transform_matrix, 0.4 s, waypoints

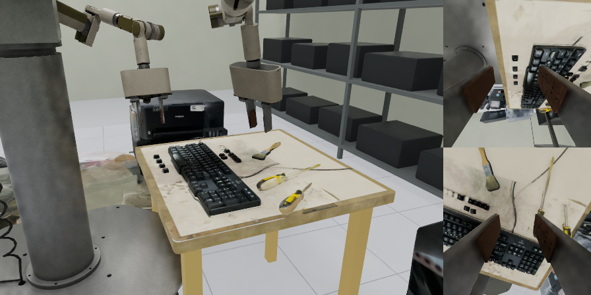R 554 -96 153, 20 8 -98, 36 -93 -1, 46. L 309 183 118, 1 -34 -94, 100 1 1, 60. Camera 112 -884 421, 36 87 -35, 92 -38 0
right matrix: 0.913 0.355 0.199 0.554 0.346 -0.935 0.082 -0.096 0.215 -0.006 -0.977 0.153; gripper: 0.046
left matrix: -0.006 1.000 0.011 0.309 0.939 0.009 -0.343 0.183 -0.343 0.008 -0.939 0.118; gripper: 0.060

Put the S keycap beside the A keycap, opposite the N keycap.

done
